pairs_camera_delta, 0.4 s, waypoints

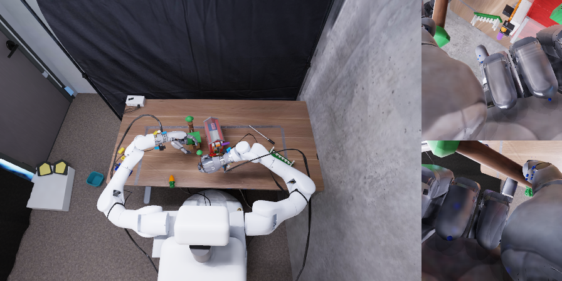R -52 130 1293, -57 -26 78, 80 -42 44, 12, tips -52 -152 231, -51 -172 231, -28 -145 135, -6 -146 132, 13 -153 122. L -107 48 1260, 59 73 35, 49 -67 56, 54, tips -76 136 219, -77 202 220, -37 152 123, -16 154 122, 3 162 113. Camera 1455, -2 -46 -89

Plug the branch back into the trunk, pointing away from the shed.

R: position x=-1 y=+1 z=-1 rotation rx=+0.1 ry=-0.2 rz=-0.1 grip=-12 index index_x=+0 index_y=+0 index_z=+0 | L: position x=+12 y=+38 z=+14 rotation rx=-0.8 ry=+0.5 rz=+6.6 grip=-3 thumb thumb_x=+1 thumb_y=+1 thumb_z=+0 index index_x=+1 index_y=-2 index_z=+0 ring ring_x=+0 ring_y=+0 ring_z=+0
